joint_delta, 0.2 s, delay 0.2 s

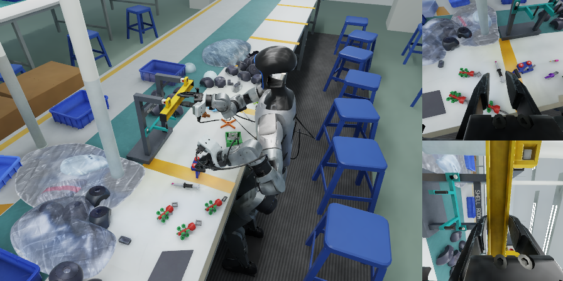R joints -63 -11 59 -14 -89 68 58, 373 23 284, 98 20 1, -1 0 100, 32. L joints 15 60 74 -42 -86 90 -9, 213 267 191, 79 -19 -59, -24 -97 0, 24. Camera -34 966 893, 22 -75 -63, -96 -28 0

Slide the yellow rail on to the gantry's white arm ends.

R500500484515538487469468
